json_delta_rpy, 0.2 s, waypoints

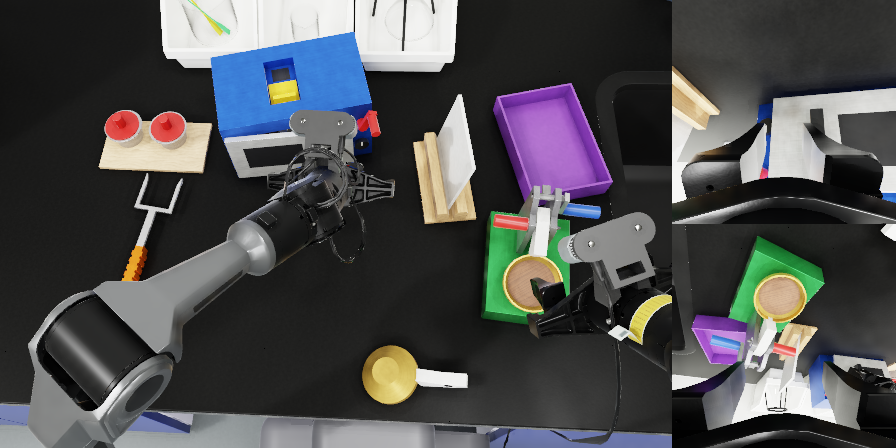R 233 -209 193, 58 22 -79, -36 93 0, 70. L 416 61 87, 63 -7 -78, 8 100 -3, 30. Camera 0 3 845, 41 7 -91, 5 -100 -5

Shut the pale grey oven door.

{"right": {"position": {"x": -0.1, "y": 0.3, "z": 0.0}, "rotation": {"roll": 0.1, "pitch": 0.1, "yaw": 0.0}, "grip": 0.82}, "left": {"position": {"x": 16.2, "y": 2.9, "z": 20.5}, "rotation": {"roll": 1.3, "pitch": -3.7, "yaw": 0.5}}}
